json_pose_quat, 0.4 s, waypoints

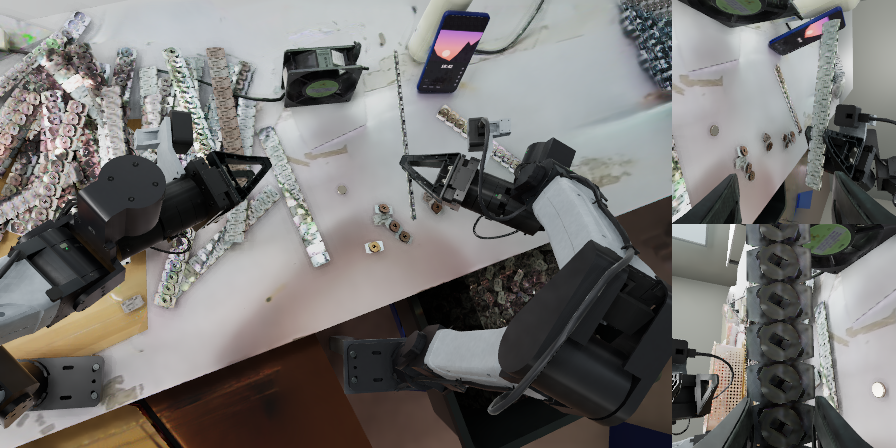R 290 -261 138, 47 84 -28, 12 -37 -92, 30. L 263 -35 175, 51 -78 -37, 7 -39 92, 46. Camera 73 -45 756, 20 -16 -97, -4 -99 16
{"right": {"position": [0.290, -0.261, 0.138], "rotation": [0.555, -0.794, 0.089, -0.233], "gripper": 0.030}, "left": {"position": [0.263, -0.035, 0.175], "rotation": [0.524, 0.809, 0.173, 0.202], "gripper": 0.046}}

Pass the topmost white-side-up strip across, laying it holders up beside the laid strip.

{"right": {"position": [0.247, -0.354, 0.134], "rotation": [0.465, -0.856, -0.071, -0.215], "gripper": 0.000}, "left": {"position": [0.284, -0.012, 0.152], "rotation": [0.392, 0.875, 0.177, 0.221]}}
